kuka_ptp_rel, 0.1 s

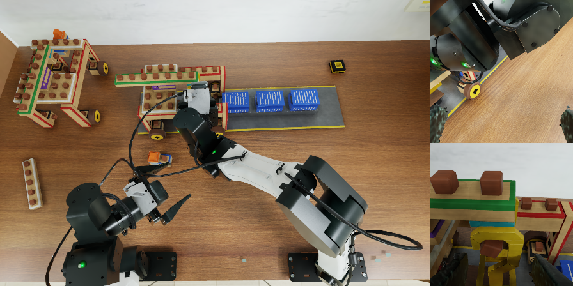R joints 49 117 73 23 40 17, 440 96 164, 95 12 -28, 11 -99 -4, 48. L joints 8 24 22 -28 57 34, 188 133 210, 59 -76 -27, -81 -57 -14, 85. Camera 60 36 785, 36 1 -93, 0 -100 -1

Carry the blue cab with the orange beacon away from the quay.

R: PTP_REL {A1 0.97, A2 -1.45, A3 -1.41, A4 -0.22, A5 1.04, A6 0.37}
R: GRIP(48.4)
L: PTP_REL {A1 0.37, A2 -0.17, A3 1.41, A4 -4.69, A5 -2.37, A6 -0.92}
L: GRIP(85.9)
